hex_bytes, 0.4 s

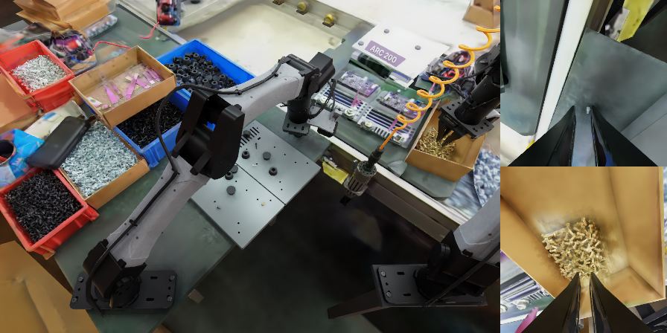R 510 556 441, -2 100 -1, 44 0 -90, 16. L 144 597 507, 18 96 20, -30 25 -92, 24. Camera 614, 0 84 54, 100 0 0

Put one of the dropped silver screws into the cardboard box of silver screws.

800800800800800800D607FD7F67DD800800800FFF
